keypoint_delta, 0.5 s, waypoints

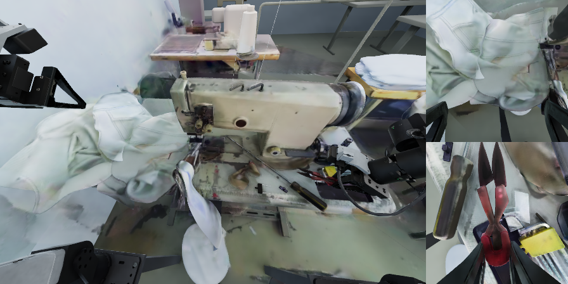R 356 412 168, -31 94 16, 49 1 87, 28. L -329 153 240, 5 87 49, 100 -1 -9, 98. Camera 476, -4 78 63, 100 5 0

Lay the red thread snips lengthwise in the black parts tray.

R583512498499498481471497479 L500500500
